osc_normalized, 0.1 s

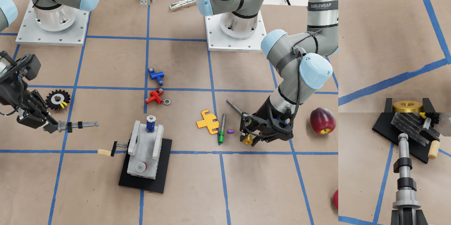R 538 -244 146, 31 53 -79, 86 19 47, 20. L 522 323 34, 18 -24 -95, -33 -93 18, 34. Camera 866 18 799, -50 6 -87, 2 100 6

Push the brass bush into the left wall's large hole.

[0.016, 0.069, -0.011, 0.032, -0.095, -0.100, 0.81, 0.000, 0.000, 0.000, 0.000, 0.000, 0.000, 0.50]
